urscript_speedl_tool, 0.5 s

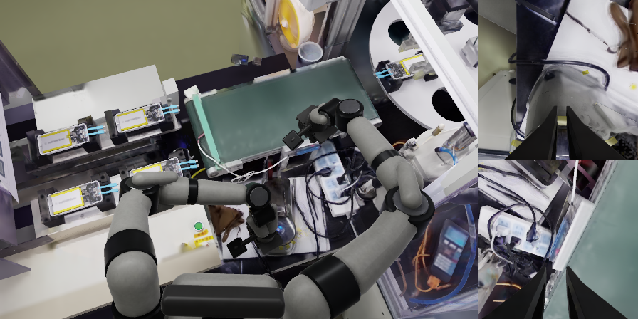R 232 1063 538, -1 100 1, -62 -1 78, 19. L 93 1201 267, 0 100 0, -48 0 88, 8. Camera 1336, 2 92 40, 100 -2 0

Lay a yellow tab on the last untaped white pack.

speedl(in_tool([0.000, 0.000, 0.000, 0.00, 0.00, 0.00]), a=5) # right
rq_move(199) # right
speedl(in_tool([-0.001, 0.000, 0.001, -0.01, 0.00, 0.00]), a=5) # left
rq_move(236) # left
